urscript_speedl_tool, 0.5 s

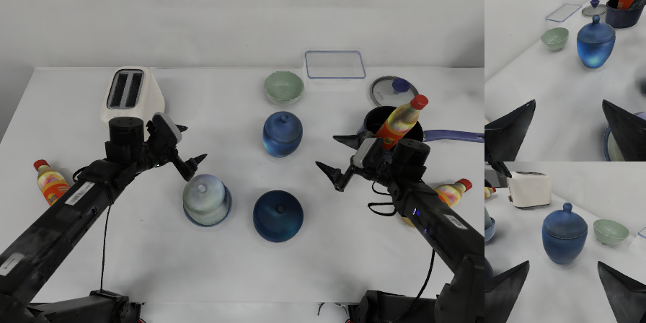R 224 624 338, -74 33 59, 60 -9 80, 88. L -129 587 344, 61 54 58, 59 18 -79, 88. Camera 758, -1 90 44, 100 1 0

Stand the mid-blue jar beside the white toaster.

speedl(in_tool([0.027, 0.045, 0.058, 0.42, -0.04, -0.14]), a=5) # right
rq_move(0) # right
speedl(in_tool([0.049, 0.012, 0.111, -0.36, -0.12, 0.28]), a=5) # left
rq_move(0) # left
